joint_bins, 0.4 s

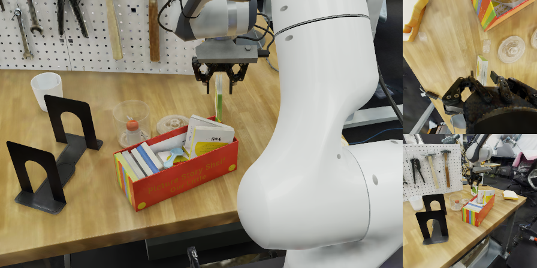R joints -2 45 -1 -96 1 141 8, 679 -36 80, 0 0 -100, 23 97 0, 55. Camera -344 255 869, 73 -17 -66, -23 -97 0

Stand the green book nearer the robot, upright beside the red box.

128 129 128 129 128 128 128 42
